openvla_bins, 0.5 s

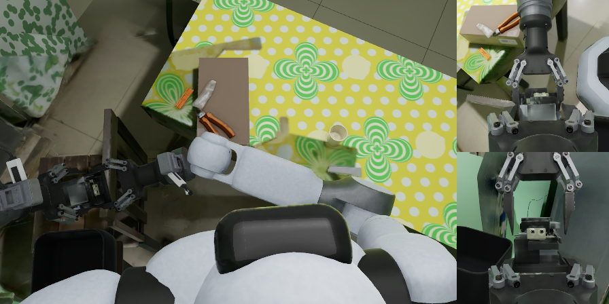R -316 90 921, -95 27 17, -26 -96 8, 76. L -307 83 866, 36 -1 93, 26 96 -8, 75. Camera 1736, 0 -32 -95

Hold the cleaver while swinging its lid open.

128 128 128 128 128 128 174 129 127 125 129 129 128 212
